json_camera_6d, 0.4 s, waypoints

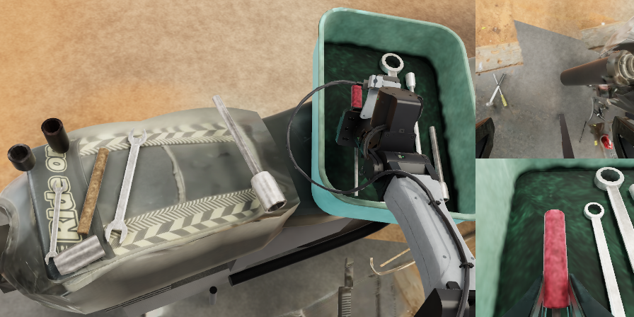R 233 -83 857, 1 -42 91, 99 15 6, 21. L -484 138 519, -24 1 97, 96 -15 24, 98. Camera 752, 13 -46 -88
{"right": {"position": [0.233, -0.083, 0.857], "rotation": [0.162, -0.893, -0.420, 0.987, 0.151, 0.059], "gripper": 0.021}, "left": {"position": [-0.484, 0.138, 0.519], "rotation": [-0.151, -0.988, -0.028, 0.958, -0.153, 0.243], "gripper": 0.098}}

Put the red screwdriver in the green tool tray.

{"right": {"position": [0.223, -0.061, 0.891], "rotation": [0.157, -0.919, -0.362, 0.987, 0.139, 0.075], "gripper": 0.000}, "left": {"position": [-0.484, 0.137, 0.519], "rotation": [-0.152, -0.988, -0.029, 0.958, -0.154, 0.243], "gripper": 0.098}}
